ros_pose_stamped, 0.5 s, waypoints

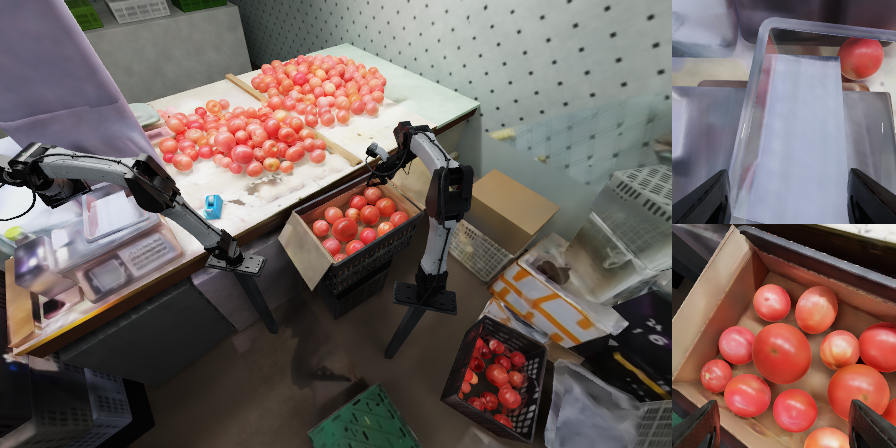R 324 -104 216, -7 64 -77, 95 -20 -25, 67. L -13 786 292, 42 50 -76, 79 -61 4, 60. Camera -435 -122 891, 61 12 -78, 20 -98 0
right_pose: {position: {x: 0.3242, y: -0.1038, z: 0.2160}, orientation: {x: -0.756, y: -0.559, z: -0.172, w: 0.294}}
right_gripper: {position: 0.0666}
left_pose: {position: {x: -0.0132, y: 0.7860, z: 0.2924}, orientation: {x: -0.839, y: -0.420, z: -0.318, w: 0.137}}
left_gripper: {position: 0.0599}

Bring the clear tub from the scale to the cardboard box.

right_pose: {position: {x: 0.3243, y: -0.1040, z: 0.2159}, orientation: {x: -0.756, y: -0.559, z: -0.172, w: 0.293}}
right_gripper: {position: 0.0662}
left_pose: {position: {x: -0.0278, y: 0.8282, z: 0.1983}, orientation: {x: -0.887, y: -0.356, z: -0.281, w: 0.088}}
left_gripper: {position: 0.0588}
